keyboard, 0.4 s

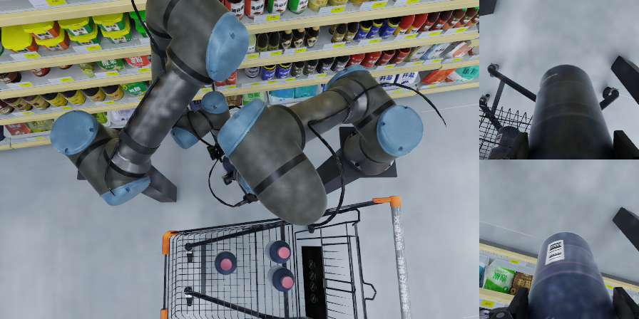R 9 1239 253, -15 95 28, -89 -1 -46, 79. L -21 1235 309, 15 95 -28, 89 -1 46, 80. Camera 474, 1 97 23, 100 -1 0

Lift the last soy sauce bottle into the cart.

R> a3 r38 s28 q2 x1 L> a4 r38 s29 q2 x1
